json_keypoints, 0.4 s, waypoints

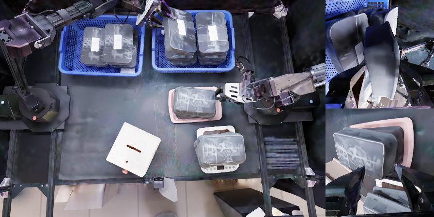R -7 -241 127, 10 49 -87, -5 -87 -50, 54. L 279 -60 185, -14 -89 -44, 3 -45 89, 49. Camera -208 -14 952, 20 -1 -98, -3 -100 1
{"right": {"points": [-19.2, -299.7, 230.4, -5.6, -208.8, 144.9, -9.1, -272.9, 108.2]}, "left": {"points": [295.5, 46.5, 238.2, 279.8, -75.4, 215.9, 278.0, -44.2, 154.2]}}

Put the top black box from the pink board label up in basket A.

{"right": {"points": [-18.8, -299.4, 220.3, -7.3, -204.7, 138.7, -14.7, -266.6, 99.2]}, "left": {"points": [293.1, 51.0, 229.6, 276.4, -72.8, 209.9, 273.5, -35.5, 139.5]}}
